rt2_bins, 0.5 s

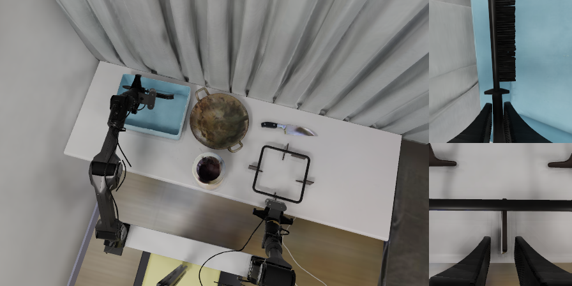R 256 -302 46, 66 -2 -75, -3 -100 0, 23. L 581 345 161, 60 0 -80, -80 0 -60, 11. Camera 77 -96 1484, 26 7 -96, 24 -97 0

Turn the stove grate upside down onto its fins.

0 123 125 173 127 130 128 195 129 128 106 128 134 129 240
